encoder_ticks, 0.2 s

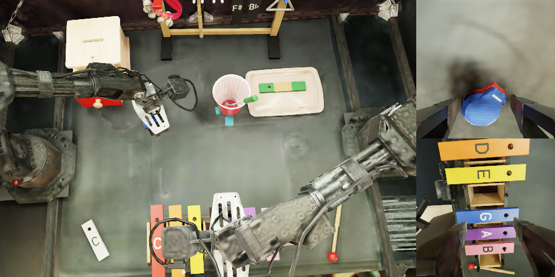R joints 27 23 -31 -5 87 27, -217 -9 225, 0 18 -98, 100 0 0, 59. L joints 19 10 32 -1 48 -8, 107 155 14, 0 0 -100, -89 -46 0, 59. Camera -201 6 854, 28 0 -96, -6 -100 -1
2356,2313,1697,1993,3040,2355,59,2262,2161,2410,2041,2591,1953,59

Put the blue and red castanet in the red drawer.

2356,2313,1697,1993,3040,2355,60,2264,2158,2416,2039,2589,1954,60
